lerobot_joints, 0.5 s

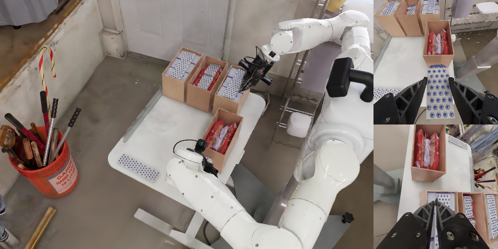R joints -56 -11 57 -135 12 41 61, 348 -154 188, 33 37 -87, 93 1 36, 0. L joints -15 -7 21 -109 -40 17 -69, 346 226 199, 2 -56 -83, -100 -2 -1, 46. Camera 144 737 1211, 26 -51 -82, -89 -45 0
{"right_j1.pos": -56.4, "right_j2.pos": -10.9, "right_j3.pos": 57.2, "right_j4.pos": -134.5, "right_j5.pos": 11.9, "right_j6.pos": 41.0, "right_j7.pos": 60.7, "right_grip.pos": 0, "left_j1.pos": -15.4, "left_j2.pos": -7.2, "left_j3.pos": 20.6, "left_j4.pos": -108.9, "left_j5.pos": -39.9, "left_j6.pos": 17.0, "left_j7.pos": -68.6, "left_grip.pos": 54}

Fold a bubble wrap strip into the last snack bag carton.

{"right_j1.pos": -56.4, "right_j2.pos": -10.9, "right_j3.pos": 57.2, "right_j4.pos": -134.5, "right_j5.pos": 11.9, "right_j6.pos": 41.0, "right_j7.pos": 60.7, "right_grip.pos": 0, "left_j1.pos": -14.4, "left_j2.pos": -12.3, "left_j3.pos": 20.3, "left_j4.pos": -114.8, "left_j5.pos": -44.1, "left_j6.pos": 24.0, "left_j7.pos": -60.0, "left_grip.pos": 40}
